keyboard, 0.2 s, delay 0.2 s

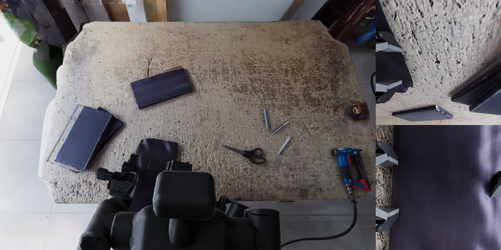R -78 1234 231, -22 97 4, 17 0 99, 71. L -255 1200 298, 10 70 71, 12 -71 69, 50. Camera 1244, 0 93 37, 100 0 0

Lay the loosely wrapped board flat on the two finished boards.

R> d26 r34 i2 j10 x31 L> a4 r26 s18 x1
